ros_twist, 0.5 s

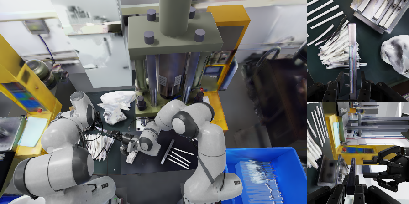R 399 259 192, 42 91 -2, 2 2 100, 16. L 436 335 229, 0 0 -100, 91 -42 0, 36. Camera -101 -28 1327, 53 -1 -85, -6 -100 -2

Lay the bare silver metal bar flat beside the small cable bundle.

right_twist: {linear: {x: 0.000, y: 0.000, z: 0.000}, angular: {x: 0.00, y: 0.00, z: 0.00}}
right_gripper: {position: 0.000}
left_twist: {linear: {x: 0.001, y: 0.003, z: -0.035}, angular: {x: 0.00, y: 0.00, z: 0.00}}
left_gripper: {position: 0.036}
